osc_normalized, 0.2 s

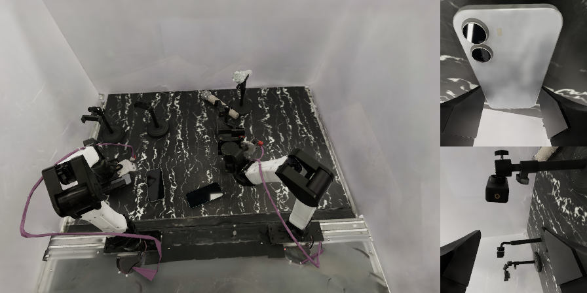R 382 -44 168, 99 -1 -14, -14 1 -99, 90. L 235 447 14, 2 1 -100, -92 -38 -2, 71. Camera -173 -9 928, 53 -3 -85, -5 -100 0

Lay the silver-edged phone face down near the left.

[0.040, -0.026, -0.016, 0.068, -0.018, -0.071, -0.99, 0.011, -0.018, 0.018, -0.018, -0.013, -0.020, 0.33]
